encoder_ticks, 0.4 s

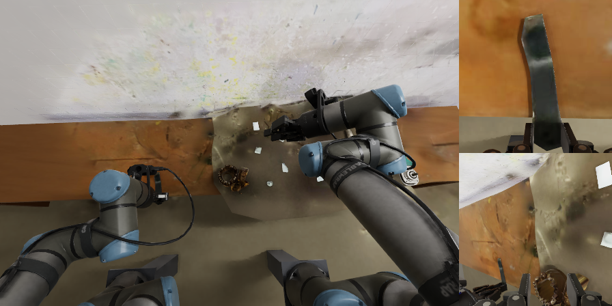R joints -83 -96 -122 -39 134 20, 488 -190 184, 10 70 -71, -10 -70 -71, 39. L joints -78 -84 -148 -39 91 10, 311 231 12, 0 -1 -100, 2 -100 1, 29. Camera 240 -38 736, 33 -2 -95, -4 -100 1
1101,952,664,1603,3577,2270,39,1156,1095,360,1604,3082,2167,29

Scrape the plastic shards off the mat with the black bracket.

1101,952,664,1603,3577,2270,39,1156,1105,364,1590,3082,2167,0
